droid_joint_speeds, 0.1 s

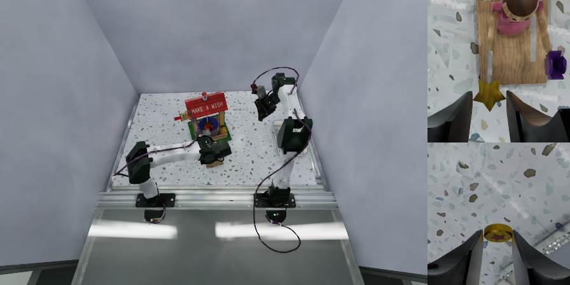R joints -1 118 117 -79 -25 -41, 409 -261 162, 18 42 -89, 68 -70 -19, 25. L joints -68 99 77 -63 -37 -80, 193 30 109, 58 15 -80, 25 -97 0, 29. Camera -208 -47 932, 51 5 -86, 1 -100 -5

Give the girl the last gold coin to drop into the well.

[0.42, -0.39, -0.81, 0.64, -0.83, -0.45, 0.74, -0.11, 0.06, -0.10, 0.05, -0.16, -0.07, 0.71]
